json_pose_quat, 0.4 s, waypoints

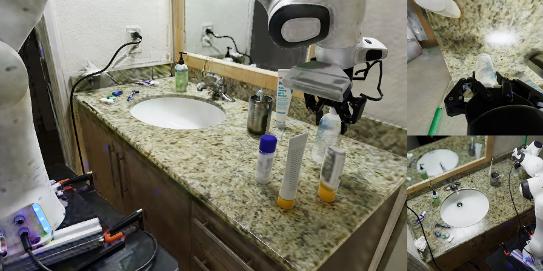R 603 -392 106, 34 -4 -94, 14 99 1, 61. Camera -89 -585 377, 67 60 -43, 68 -74 2
{"arm": {"position": [0.603, -0.392, 0.106], "rotation": [0.171, 0.071, 0.983, -0.009], "gripper": 0.061}}

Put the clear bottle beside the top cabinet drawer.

{"arm": {"position": [0.609, -0.401, 0.102], "rotation": [0.174, 0.073, 0.982, -0.017], "gripper": 0.021}}
